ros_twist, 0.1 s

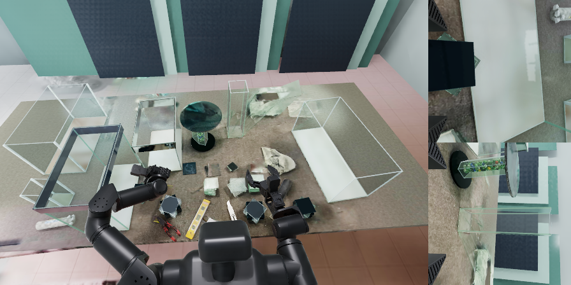R 482 -220 253, 95 18 -24, 18 -98 -1, 108. L 492 427 120, 10 58 -81, 99 -13 3, 108. Camera -62 15 1178, 62 -2 -79, -6 -100 -3

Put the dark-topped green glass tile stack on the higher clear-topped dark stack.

right_twist: {linear: {x: 0.000, y: 0.000, z: 0.000}, angular: {x: 0.00, y: 0.00, z: 0.00}}
right_gripper: {position: 0.108}
left_twist: {linear: {x: 0.013, y: 0.012, z: -0.012}, angular: {x: 0.00, y: -0.01, z: 0.04}}
left_gripper: {position: 0.108}
